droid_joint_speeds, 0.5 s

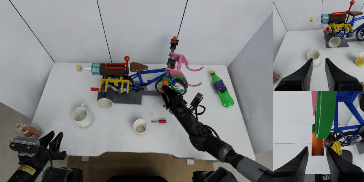R joints 36 72 -27 4 -40 85, 311 -107 301, 85 53 0, 1 -1 -100, 37. L joints -7 9 -34 0 57 0, 127 292 292, 87 -10 -49, -11 -99 1, 25. Camera 1 -6 850, 49 2 -87, 3 -100 -1

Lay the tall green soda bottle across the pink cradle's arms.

[0.00, -0.18, 0.11, 0.01, 0.07, -0.01, 0.62, 0.00, 0.00, 0.00, 0.00, 0.00, 0.00, 0.74]
